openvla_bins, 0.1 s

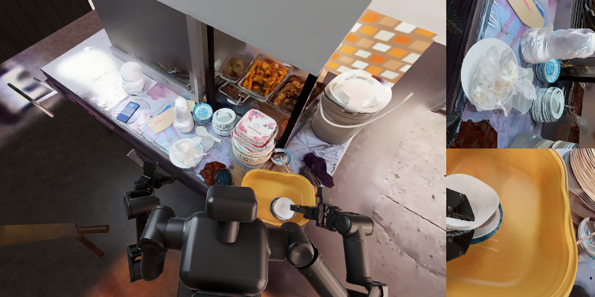R 353 296 1208, -41 2 91, 90 14 41, 10. L -280 91 1235, 31 -38 87, 93 33 -18, 95. Camera 1275, 2 -48 -88

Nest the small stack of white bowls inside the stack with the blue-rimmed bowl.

129 127 125 128 128 127 69 128 128 128 128 128 128 255
